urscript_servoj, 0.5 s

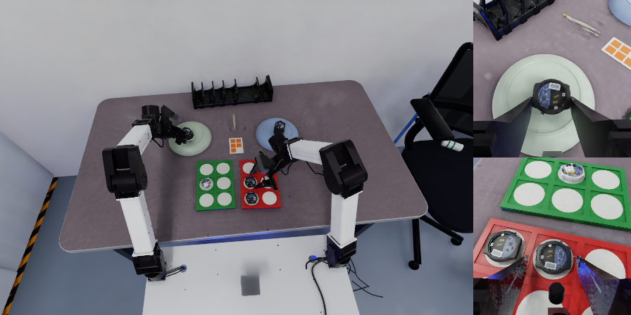R joints 21 114 69 -34 -43 -75, 310 -53 28, -14 69 -71, 98 18 -1, 60. L joints 1 121 93 -26 30 37, 529 230 85, 49 -49 -72, -70 -71 1, 46. Camera -169 34 919, 55 -2 -83, -6 -100 -1
servoj([0.3669, 1.9885, 1.2039, -0.5967, -0.7469, -1.3085]) # right
rq_move(81) # right
servoj([0.0234, 2.1191, 1.6247, -0.4612, 0.5287, 0.6417]) # left
rq_move(122) # left

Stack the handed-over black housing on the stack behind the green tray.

servoj([0.3640, 2.0007, 1.1894, -0.5659, -0.7463, -1.3098]) # right
rq_move(77) # right
servoj([-0.0002, 2.1645, 1.6612, -0.4525, 0.4930, 0.6180]) # left
rq_move(158) # left
